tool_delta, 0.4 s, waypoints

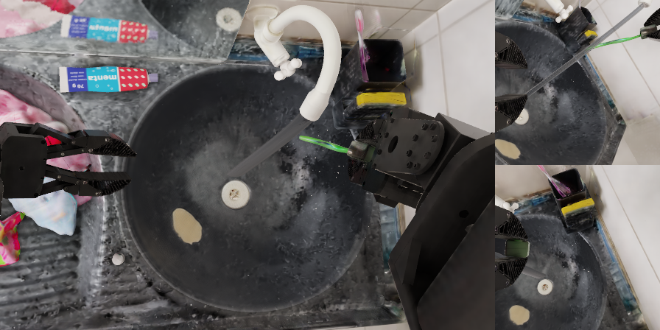R 242 466 82, 15 97 21, -31 25 -92, 21. L -51 619 80, 90 43 4, -17 44 -88, 31. Camera 726, 20 97 13, 98 -20 0

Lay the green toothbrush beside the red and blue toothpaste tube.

R454553511479487543479 L500500500500500500499
